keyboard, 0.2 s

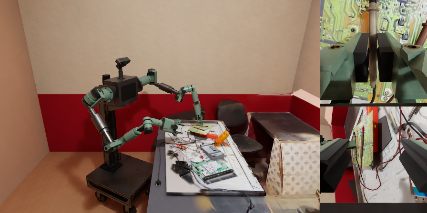R 167 714 1449, 78 43 46, -25 88 -41, 50. L 359 769 1664, 26 96 -9, -31 0 -95, 8. Base. Head 0 40. Camera 874, 0 34 94, 100 0 0

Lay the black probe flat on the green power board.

R> z2 L> f3 x8
